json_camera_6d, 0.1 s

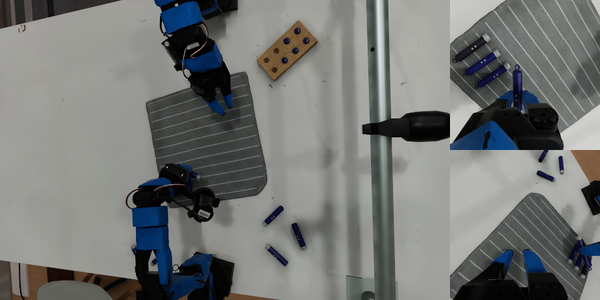R -6 -79 593, 39 62 68, -69 69 -23, 14. L -79 42 661, 32 -21 92, 35 -88 -32, 12. Camera 665, -34 6 -94
{"right": {"position": [-0.006, -0.079, 0.593], "rotation": [0.612, 0.377, -0.695, -0.687, 0.688, -0.232], "gripper": 0.014}, "left": {"position": [-0.079, 0.042, 0.661], "rotation": [-0.883, -0.422, 0.204, 0.347, -0.881, -0.321], "gripper": 0.012}}

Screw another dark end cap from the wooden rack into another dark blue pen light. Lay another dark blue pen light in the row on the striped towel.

{"right": {"position": [0.007, -0.088, 0.588], "rotation": [0.674, 0.312, -0.669, -0.608, 0.749, -0.263], "gripper": 0.014}, "left": {"position": [-0.077, 0.047, 0.665], "rotation": [-0.949, -0.051, 0.312, -0.019, -0.976, -0.219], "gripper": 0.000}}
